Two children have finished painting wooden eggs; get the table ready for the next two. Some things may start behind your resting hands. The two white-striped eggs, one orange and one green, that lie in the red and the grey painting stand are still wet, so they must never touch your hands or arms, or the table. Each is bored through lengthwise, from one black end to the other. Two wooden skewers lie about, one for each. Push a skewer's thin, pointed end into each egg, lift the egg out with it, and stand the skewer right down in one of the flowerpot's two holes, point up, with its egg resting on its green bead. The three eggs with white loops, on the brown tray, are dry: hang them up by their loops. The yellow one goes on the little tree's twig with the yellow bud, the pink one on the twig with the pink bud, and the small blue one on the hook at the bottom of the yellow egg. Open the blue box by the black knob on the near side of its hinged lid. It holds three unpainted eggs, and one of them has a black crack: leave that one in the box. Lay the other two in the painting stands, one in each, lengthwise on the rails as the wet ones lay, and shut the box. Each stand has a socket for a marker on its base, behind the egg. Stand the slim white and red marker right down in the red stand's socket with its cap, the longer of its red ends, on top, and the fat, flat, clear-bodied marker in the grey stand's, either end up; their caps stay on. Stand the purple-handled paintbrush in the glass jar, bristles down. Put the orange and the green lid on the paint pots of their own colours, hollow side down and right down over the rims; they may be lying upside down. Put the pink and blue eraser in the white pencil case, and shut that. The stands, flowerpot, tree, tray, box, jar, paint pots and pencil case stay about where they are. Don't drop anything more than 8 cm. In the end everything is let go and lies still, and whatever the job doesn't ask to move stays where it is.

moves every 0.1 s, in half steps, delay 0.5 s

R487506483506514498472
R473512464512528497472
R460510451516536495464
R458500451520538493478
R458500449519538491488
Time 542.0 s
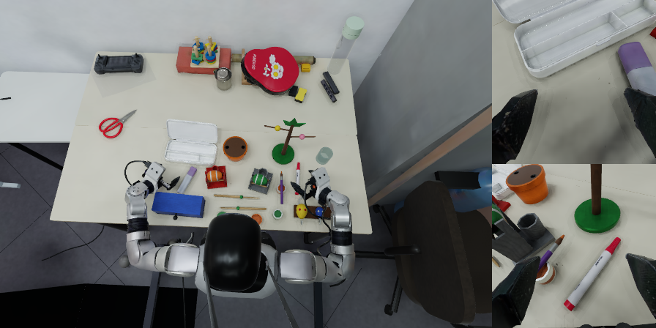C569 R545735327445551566581516556083e568712249 L427744336541559569583507444083e420712259

R456500449517538491500
R466492468514522493500
R468490472512520493500
R472496470508520495500
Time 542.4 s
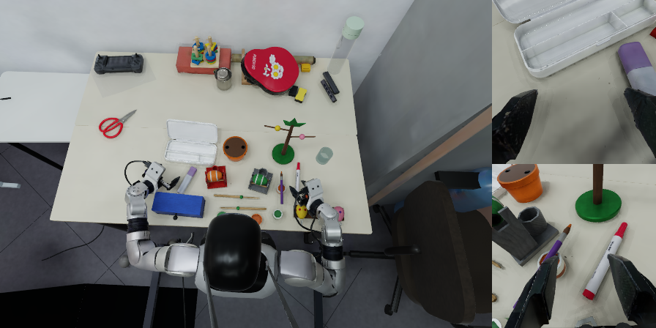C569 R541738321458548577590513542043e562717239 L427744336541559569583507444083e420712259

R467500462506522498500
R472494478506514500500
R475494482506510500500e488482475
R477496482506510500500e490482477
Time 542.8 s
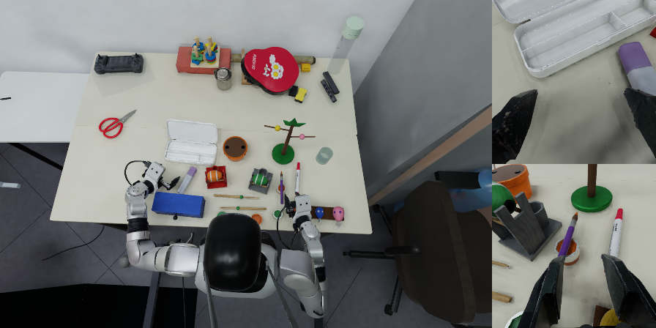C569 R537739314480543588598504521036e549718224 L427744336541559569583507444083e420712259

R476498478504510502500
R479498481504510504500
R481500481502510502500
R481500481502510502500
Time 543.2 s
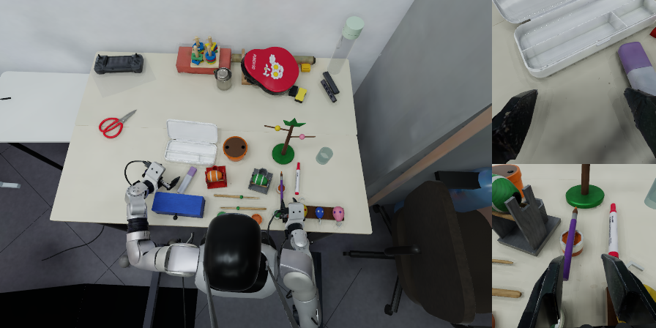C569 R534740309491542590600502509036e544716218 L427744336541559569583507444083e420712259

R479500481502510502500
R481500485500506504500
R483498491
R486498495
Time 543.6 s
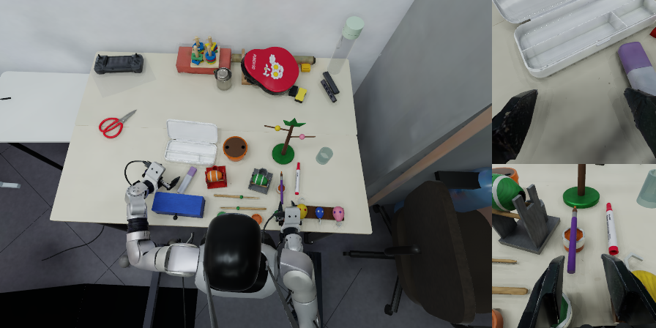C569 R533740306498540592600500502036e542714215 L427744336541559569583507444083e420712259

R488498495
R488498495
R488498495
R490498497
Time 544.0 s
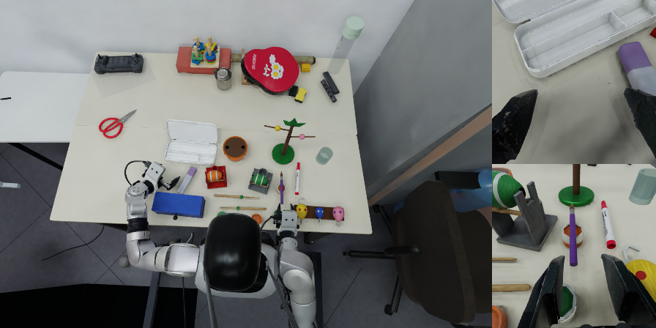C569 R532740304504539592600499497036e540712213 L427744336541559569583507444083e420712259

R494500498
hold
hold
hold
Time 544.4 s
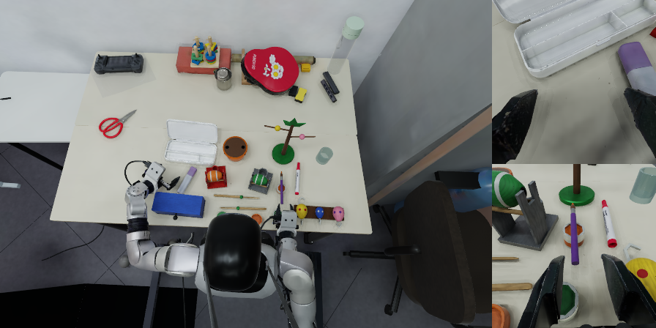C569 R531740304503539592600500496036e539712213 L427744336541559569583507444083e420712259

hold
R499510514
R498518526500498498500
R496530534
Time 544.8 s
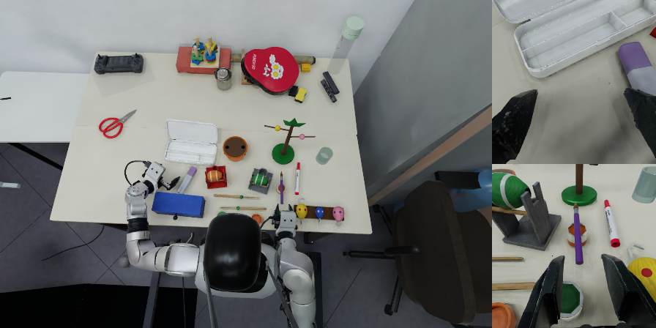C569 R531740304503539592600501497036e539713213 L427744336541559569583507444083e420712259

R498534534
R502530528
R501526520
R501518512
R501512510
R502506506498500502465
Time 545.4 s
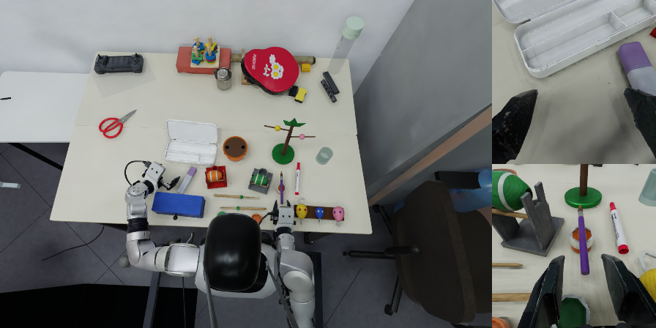C569 R530742309501538593600500498036e539716217 L427744336541559569583507444083e420712259

R500504504498500502465
R500502502500500502478
R500500502500498502493
R500500502500498502493
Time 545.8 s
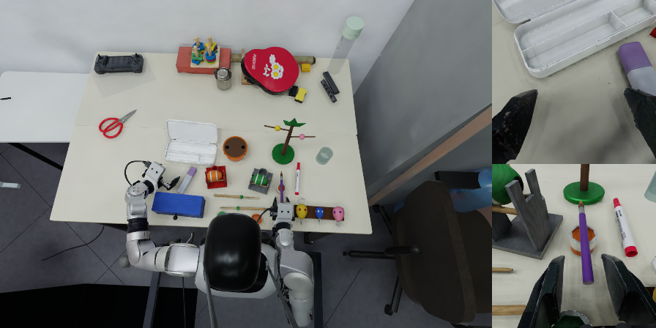C569 R530746312502539592600499498036e539720221 L427744336541559569583507444083e420712259

R500500504500500502493
R500488502
R500476500
R500464500
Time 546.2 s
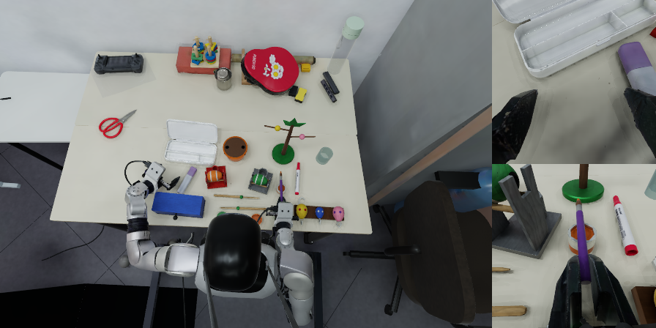C569 R530746312502540592600499498008e539720221 L427744336541559569583507444083e420712259

R500460500
R500474500
R500486500
hold
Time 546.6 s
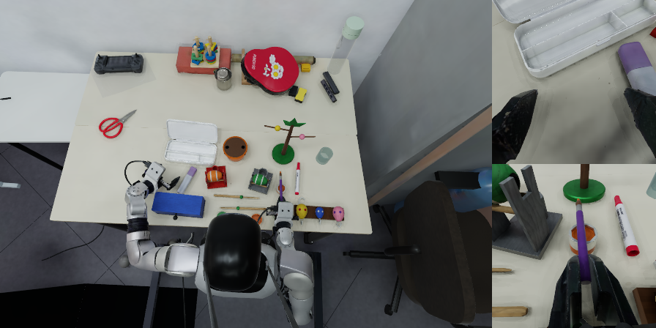C569 R530745312501540592600500498008e539720221 L427744336541559569583507444083e420712259

hold
hold
hold
hold
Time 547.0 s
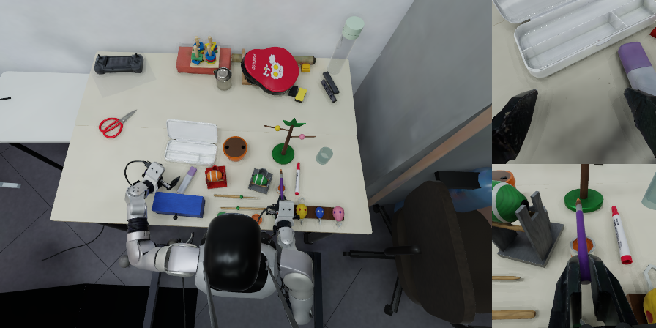C569 R530741312501540592600500498008e539720222 L427744336541559569583507444083e420712259

hold
hold
hold
R515494513501490486493
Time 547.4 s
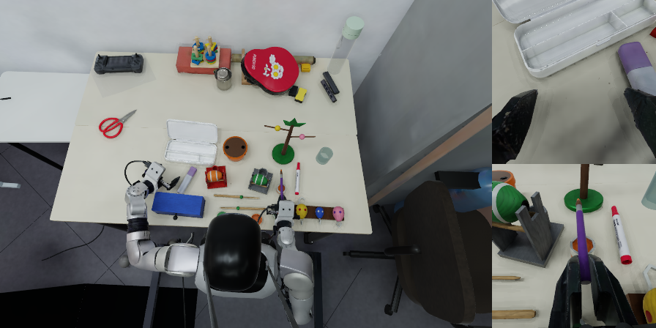C569 R530740312501540592600501498008e539720222 L427744336541559569583507444083e420712259

R530486524500482474493
R542482533499476464493
R548484533497476464493
R552486532493478464493
R554484532493478464493
R556484532491478465493
R559482534491478465493
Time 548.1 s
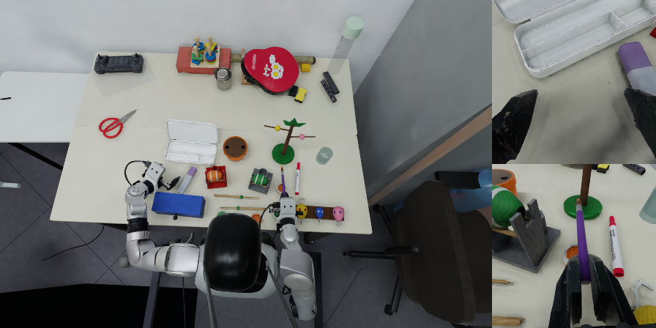C569 R532738315498539592599490506008e544721225 L427744336541559569583507444083e420712259

R561480536489480465493
R563478536489480465493
R565474535491480465493
R567470537493480464493
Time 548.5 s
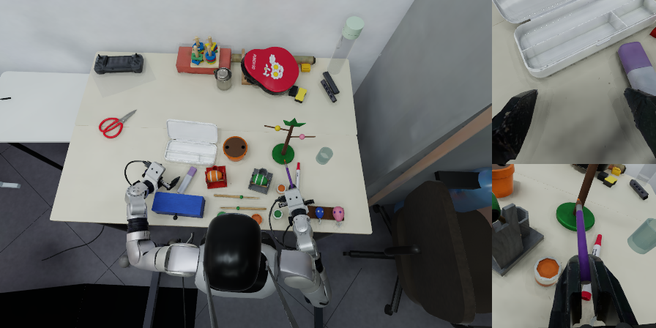C569 R541734322490542590591467525008e557719235 L427744336541559569583507444083e420712259

R563464538494480466493
R565460539493480464493
R565458537495480464493
R567458537495480462493
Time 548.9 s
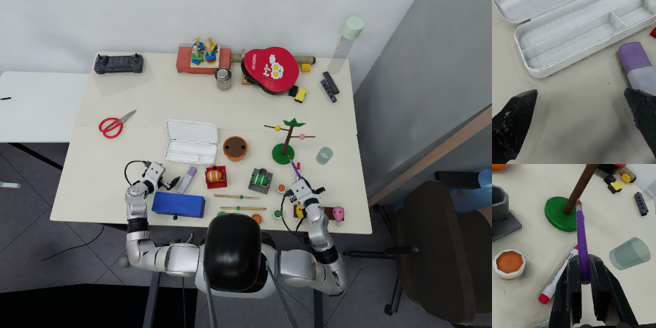C569 R548732326486550586579453540008e567713242 L427744336541559569583507444083e420712259

R562460532495480464493
R562458532495482462493
R558460530495482462493
R558460528495482460493
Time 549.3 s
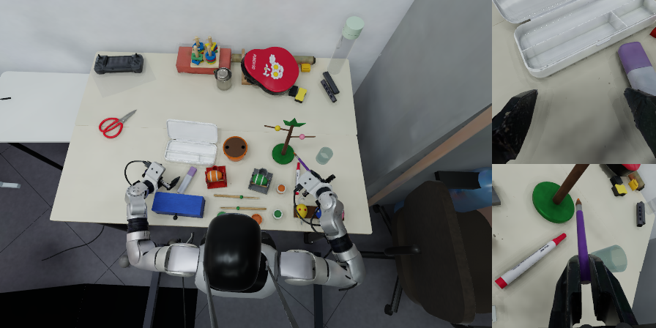C569 R556728331484559579561443555008e574703248 L427744336541559569583507444083e420712259

R556464524495482460493
R556466520493482460493
R554468520493484458493
R553470518493484458493
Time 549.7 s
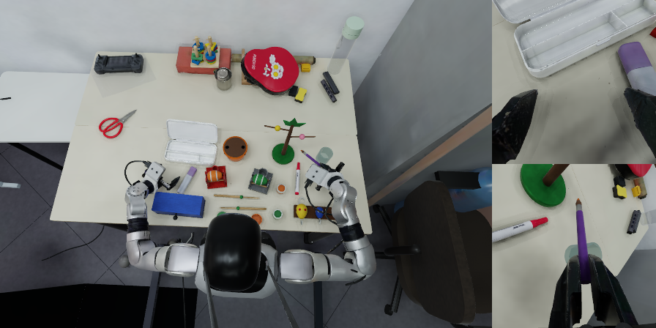C569 R564724336485566573539436566008e577694254 L427744336541559569583507444083e420712259

R551472514493486458493
R549472512493488460493
R543476509496494472493
R539476509498494474493
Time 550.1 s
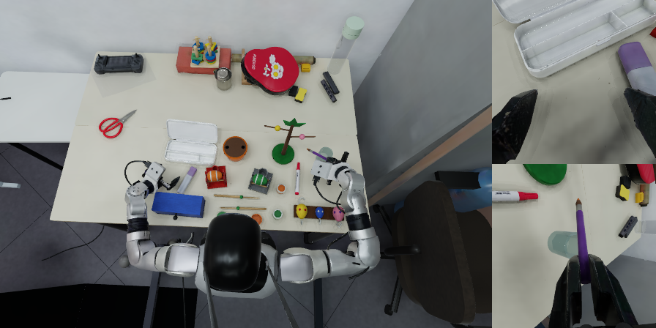C569 R571719340490574567511434574008e577688260 L427744336541559569583507444083e420712259

R535476510498494476493
R533472512498492474493
R533474510496492474493
R533476510496492472493
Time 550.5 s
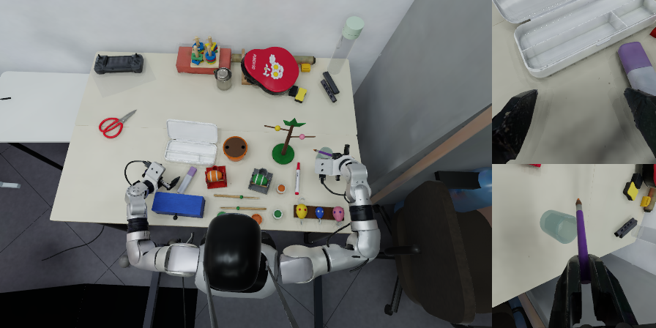C569 R575718341498578562490438578008e577685264 L427744336541559569583507444083e420712259

R531478508496494474493
R527480506501498482493
R520480505503502492493
R516476505506504498493
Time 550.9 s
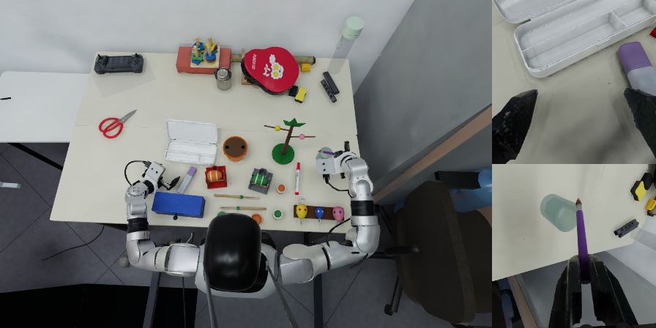C569 R579717342504581559475444579008e576684267 L427744336541559569583507444083e420712259

R515474507508506499493
R515474507508506499493
R515474507508506499493
R513476507508504501493
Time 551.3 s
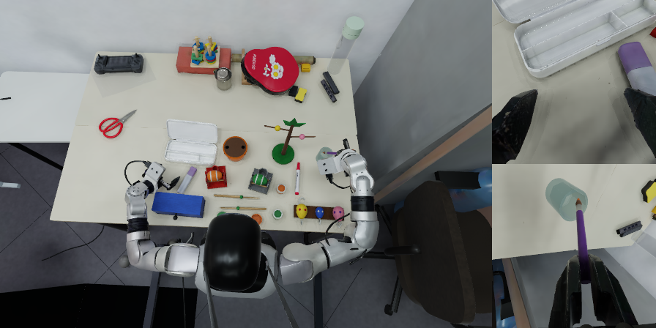C569 R581716343511583555464452580008e575684270 L427744336541559569583507444083e420712259

R508484503504504502493
R504492502
hold
hold
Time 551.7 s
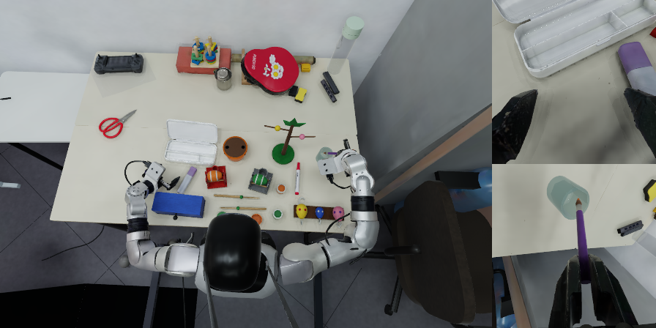C569 R582716343512582556463452580008e575683270 L427744336541559569583507444083e420712259

hold
hold
R498516502
R496534504
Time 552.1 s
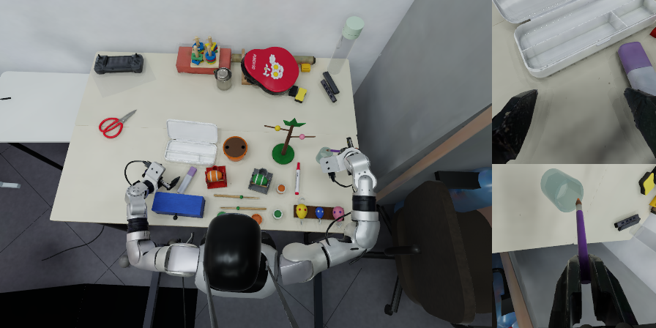C569 R583713344513581557465450579008e575683270 L427744336541559569583507444083e420712259

R496546506
R495548508500500498493
R496534506
R498530504
R498528502
R496528502
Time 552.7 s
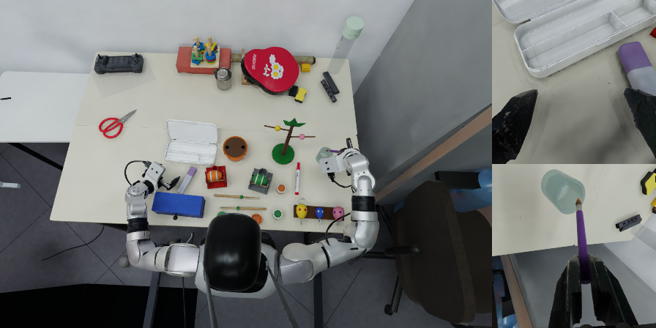C569 R583716344513581557466449579008e575684270 L427744336541559569583507444083e420712259

R498524502
R500520500
R500522500
R500522500
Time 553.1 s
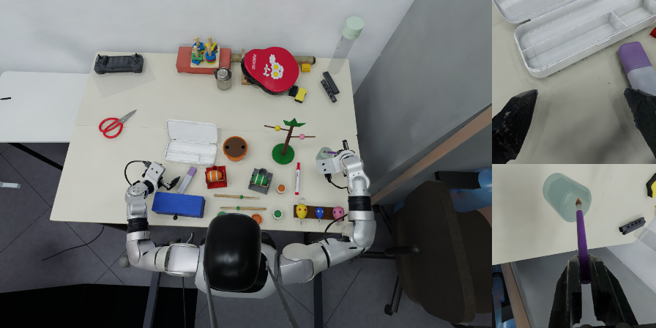C569 R583722345513581558466449579008e575686270 L427744336541559569583507444083e420712259

R500522500
R502516500500500498523
R500512500500500498523
R500508498500500498517
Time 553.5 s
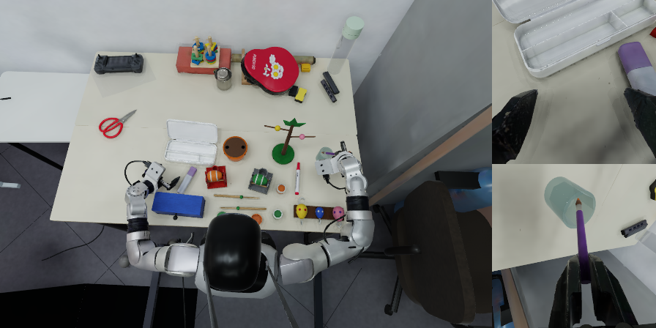C569 R582725346513581558466449579008e574688270 L427744336541559569583507444083e420712259

R498508498
R498506498
R500504498
R498504498
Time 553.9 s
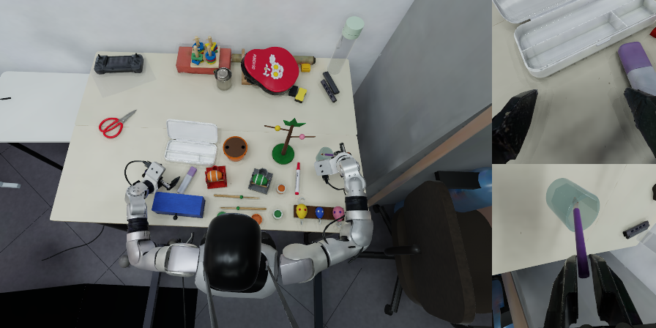C569 R582727346514580558466449579020e574689271 L427744336541559569583507444083e420712259

hold
hold
hold
hold
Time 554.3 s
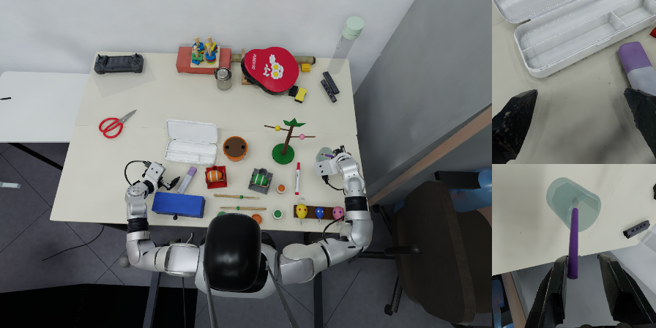C569 R582727346514580558465449579030e574689270 L427744336541559569583507444083e420712259

R499482492
R497462482
R494444476
R488438477
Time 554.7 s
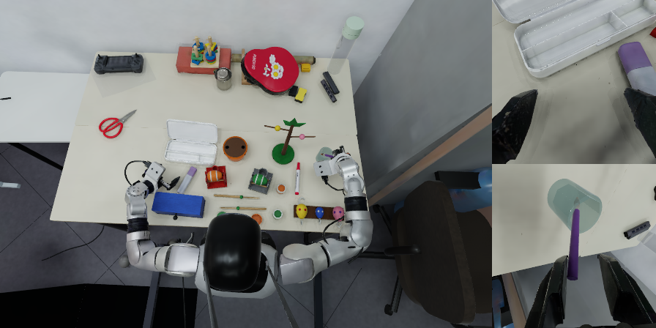C569 R582728346514580558465449579030e574689270 L427744336541559569583507444083e420712259

R490468469498486496511
R493502456491474489511
R496518450489464485516
R492520448489460483511
R492520448487460485514
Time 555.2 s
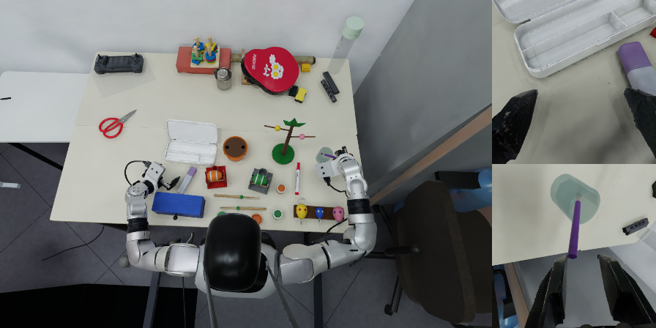C569 R583722342516580557464450579030e576686267 L427744336541559569583507444083e420712259

R494520448487460485509
R498520446485460485505
R502522444483462483500
R500524442483462485500
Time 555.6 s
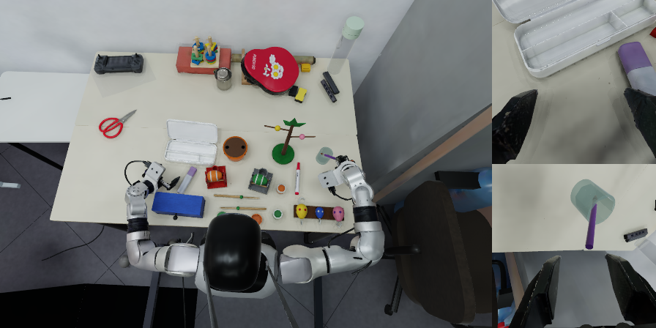C569 R584723333514583554447460575049e577680260 L427744336541559569583507444083e420712259

R502526442483462485500
R504528438481462485500
R504530438483460487500
R509530433483462487500
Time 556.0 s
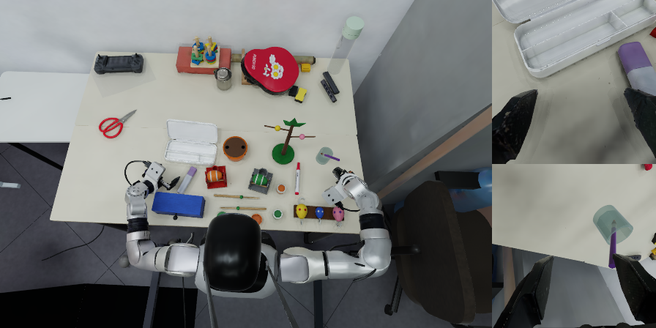C569 R583727323510587549428473563057e577672255 L427744336541559569583507444083e420712259

R509530433485462489500
R511520455491476491500
R511518457491478491500
R511516457493480492500e493490488
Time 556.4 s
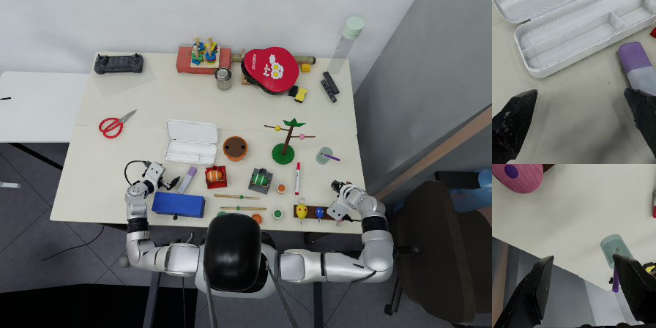C569 R583730315507590543414483548057e574665253 L427744336541559569583507444083e420712259

R515514455493478490500e493490486
R514514465494486494500
R517516461491490493500
R516510469493492492500
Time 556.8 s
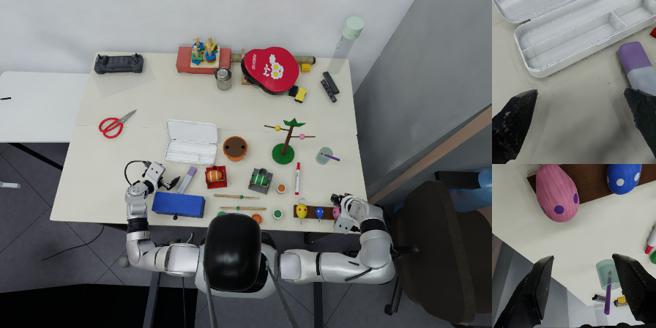C569 R582734306503592539405491528057e571658252 L427744336541559569583507444083e420712259

R514508469495492492500
R514508473496492494500
R514508473496492494500e501502486
R514508473496492494500e503504484
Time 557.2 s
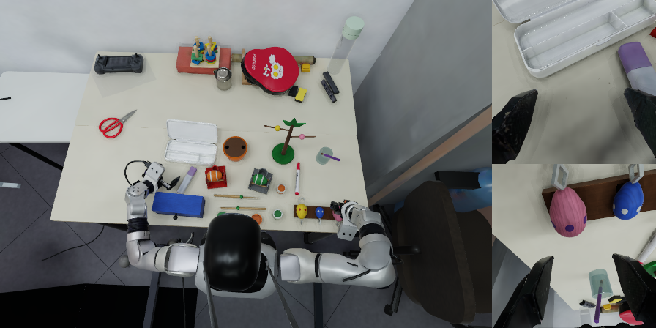C569 R583735301501592538402494517057e570656251 L427744336541559569583507444083e420712259

R514512467494494494500
R514516467490500497500
R515506481496502496500
R513504489
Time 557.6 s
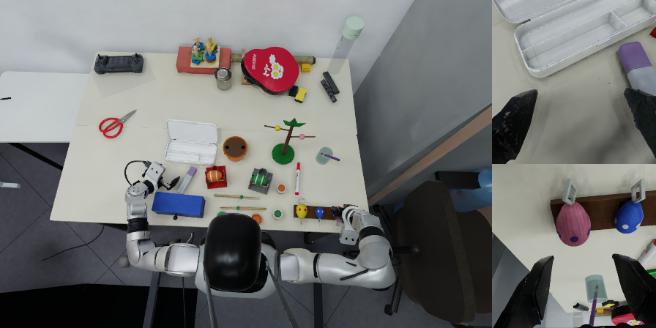C569 R583735298501593538401497510057e569655250 L427744336541559569583507444083e420712259

R513504489
R511504489
R511504491
R511502491
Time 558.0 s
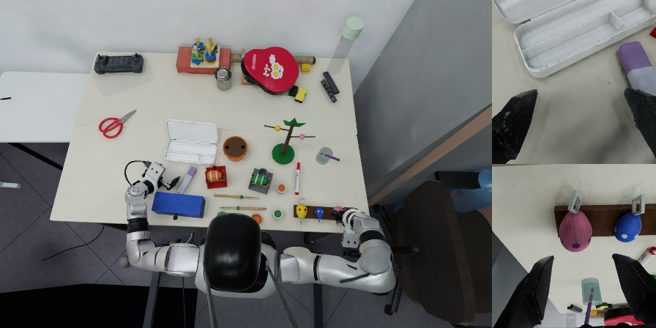C569 R583736296501593537400499505057e569655248 L427744336541559569583507444083e420712259

R510502495
R506502496
hold
hold
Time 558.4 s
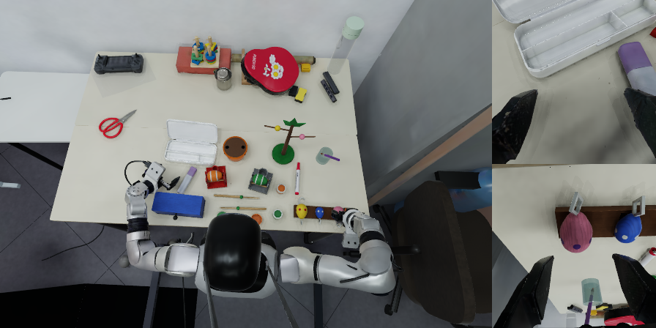C569 R583736296501593537400499505057e569655248 L427744336541559569583507444083e420712259

hold
hold
R498518506
R499534514
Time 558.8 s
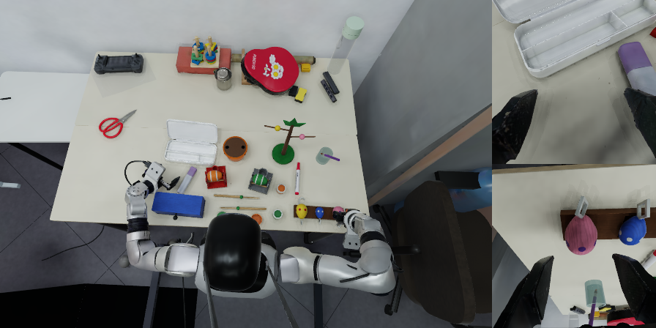C569 R584736295502593536400500506057e569656248 L427744336541559569583507444083e420712259

R501546518
R506544522
R507532518
R505524516
R503512512
R501508510
